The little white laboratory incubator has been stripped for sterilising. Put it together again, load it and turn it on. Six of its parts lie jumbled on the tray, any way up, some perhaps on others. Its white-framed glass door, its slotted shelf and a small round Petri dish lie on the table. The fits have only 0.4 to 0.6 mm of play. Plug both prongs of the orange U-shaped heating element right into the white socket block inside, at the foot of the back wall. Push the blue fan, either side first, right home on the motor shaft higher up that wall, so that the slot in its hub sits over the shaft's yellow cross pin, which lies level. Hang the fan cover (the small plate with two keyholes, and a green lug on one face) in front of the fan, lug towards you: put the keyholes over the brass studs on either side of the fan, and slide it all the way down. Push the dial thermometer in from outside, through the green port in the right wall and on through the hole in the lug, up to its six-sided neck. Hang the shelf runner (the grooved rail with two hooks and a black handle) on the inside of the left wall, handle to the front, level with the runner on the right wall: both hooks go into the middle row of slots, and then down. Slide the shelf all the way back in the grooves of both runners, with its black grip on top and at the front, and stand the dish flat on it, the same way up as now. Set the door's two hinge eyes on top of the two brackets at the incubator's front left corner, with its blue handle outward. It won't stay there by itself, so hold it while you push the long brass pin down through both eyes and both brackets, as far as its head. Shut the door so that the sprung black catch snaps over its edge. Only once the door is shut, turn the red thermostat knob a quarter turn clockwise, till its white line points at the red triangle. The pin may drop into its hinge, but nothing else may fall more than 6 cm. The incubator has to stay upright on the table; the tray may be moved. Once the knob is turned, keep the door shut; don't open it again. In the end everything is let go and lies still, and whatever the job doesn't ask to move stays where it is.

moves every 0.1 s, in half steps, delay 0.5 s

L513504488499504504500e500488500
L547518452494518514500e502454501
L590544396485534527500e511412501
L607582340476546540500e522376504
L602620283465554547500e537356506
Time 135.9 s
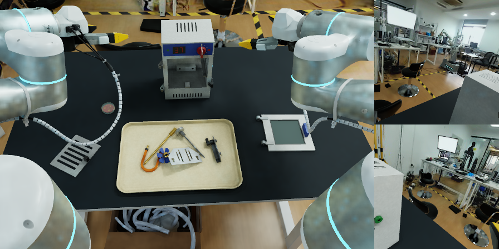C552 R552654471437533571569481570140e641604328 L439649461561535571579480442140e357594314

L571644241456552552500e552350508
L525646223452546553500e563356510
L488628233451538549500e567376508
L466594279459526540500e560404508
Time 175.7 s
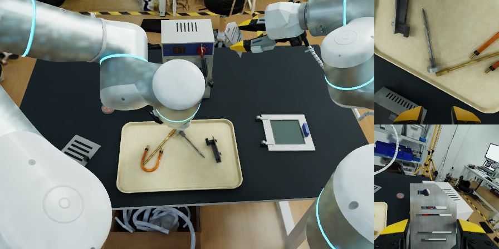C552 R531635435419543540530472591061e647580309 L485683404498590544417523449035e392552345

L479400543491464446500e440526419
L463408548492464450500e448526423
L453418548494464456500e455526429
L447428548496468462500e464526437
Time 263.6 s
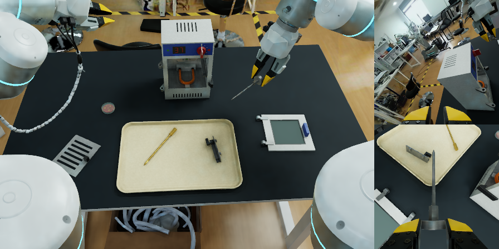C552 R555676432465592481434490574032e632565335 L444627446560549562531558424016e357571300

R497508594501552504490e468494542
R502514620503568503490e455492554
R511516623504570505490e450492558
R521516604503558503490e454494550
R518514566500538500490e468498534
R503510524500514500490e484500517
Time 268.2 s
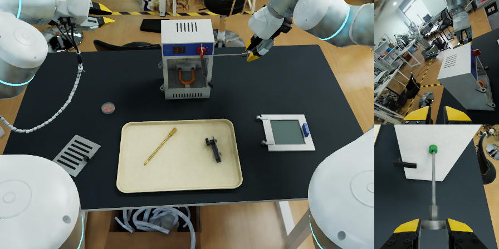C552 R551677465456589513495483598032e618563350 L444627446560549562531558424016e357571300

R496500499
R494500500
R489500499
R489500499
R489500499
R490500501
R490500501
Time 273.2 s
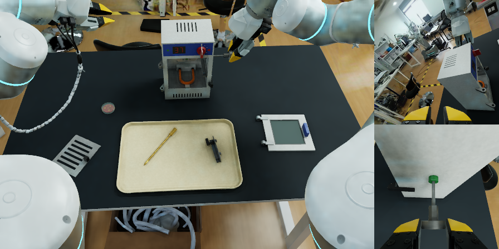C552 R535677464456589513495483598032e612562355 L444627446560549562531558424016e357571300

R492500500
R491500498
R491500498
R492500500
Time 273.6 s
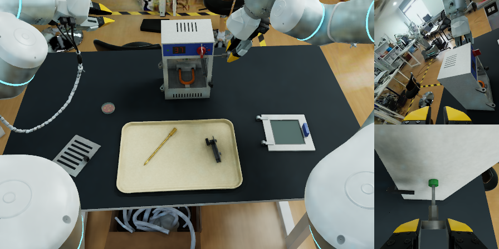C552 R533677464456589513495483598032e611562356 L444627446560549562531558424016e357571300

R489500499
R489500499
R492500500
R489500499
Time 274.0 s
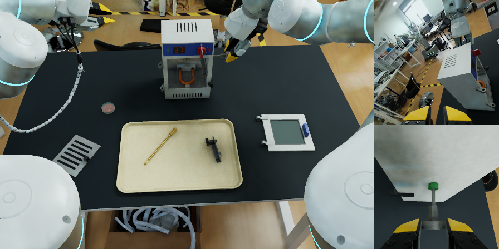C552 R532677464456589513495483598032e611562356 L444627446560549562531558424016e357571300

R491500498
R494500500
R491500498
R491500498
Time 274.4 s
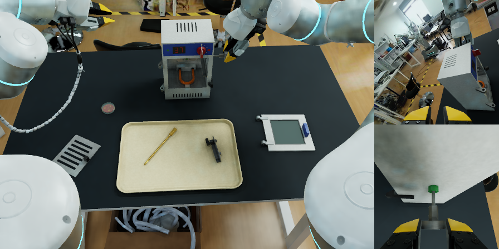C552 R531677464456589513495483598032e610562356 L444627446560549562531558424016e357571300

R494500500
R496500499
R496500499
hold
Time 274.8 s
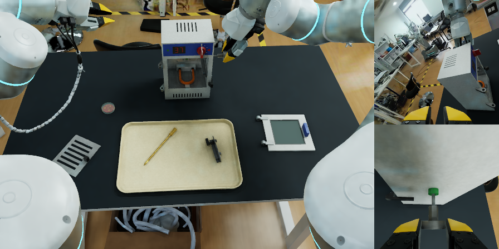C552 R530677464456589513495483598032e610562357 L444627446560549562531558424016e357571300

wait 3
R496500499
R494500500
R491500498
R491500498
R491500498
R491500498
R489500499
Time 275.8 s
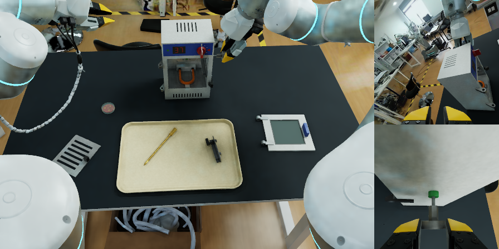C552 R529677464456589513495483598032e609562357 L444627446560549562531558424016e357571300

R489500499
R489500499
R493500498
R493500498
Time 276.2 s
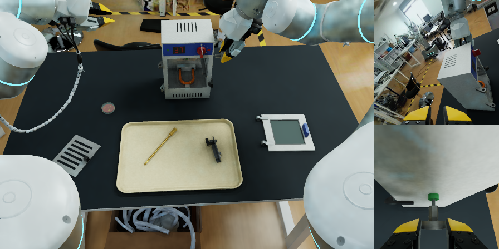C552 R528677464456589513495483598032e609562358 L444627446560549562531558424016e357571300

R495500497
R493500498
R493500498
R493500498
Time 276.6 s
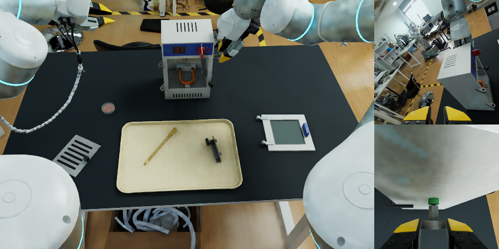C552 R526677464456589513495483598032e608562358 L444627446560549562531558424016e357571300

R495500497
R495500497
R495500497
R495500497
R495500497
R495500497
R495500497
R495500497
R495500497
R495500497
R495500497
R495500497
R498500499
R499500498
R499500498500500500524
R499500498500500500524
R500500500500500500520
R507500502
R507500502
R507500502
R507500502
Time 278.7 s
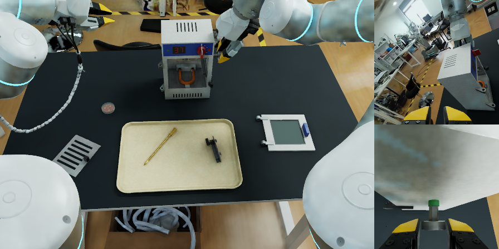C552 R525677464456589513495483598043e608562358 L444627446560549562531558424016e357571300

R507500502
R504500501
R504500501
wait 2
R510484499e506490492
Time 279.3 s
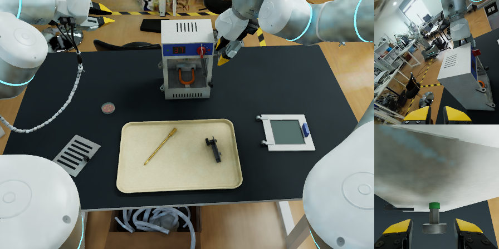C552 R525677464456589513494483598055e608562358 L444627446560549562531558424016e357571300

R526454495e516472475
R528440494501500498500e519466470
R517458502e513480480
R500486500
R495500495
R497500497
hold
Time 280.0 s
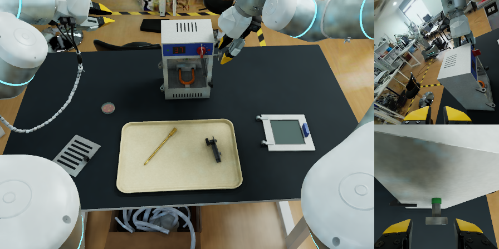C552 R527674462457589512494484598055e609560357 L444627446560549562531558424016e357571300

hold
hold
hold
hold
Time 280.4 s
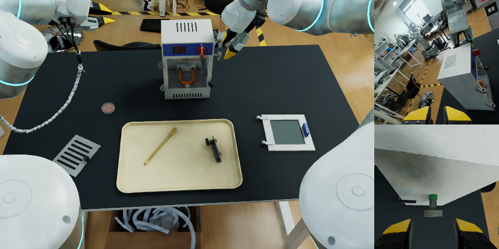C552 R530669463458590513494483598055e610557354 L444627446560549562531558424016e357570301

hold
L522500498502506506500e503496510
L583500492505522519500e518474541
L663510475506546538500e544442585
L737538449506566552500e575420627
L770582417506580565500e606416657
L682566437503552541500e576452610
L672598415501554541500e594462615
L669660374500570560500e628462633
L637624394498554544500e602478605
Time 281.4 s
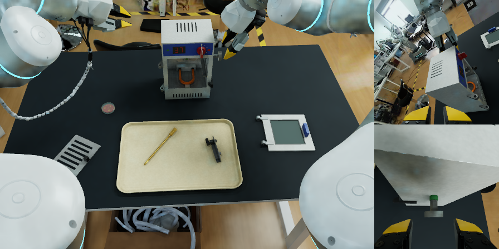C552 R529669463458590513494483598055e610557354 L463629442561559552504563423016e362564309

L612632388497552540500e607498601
L581668374499560550500e626504604
L576690348494566552500e643520612
L552654372494552539500e616532588
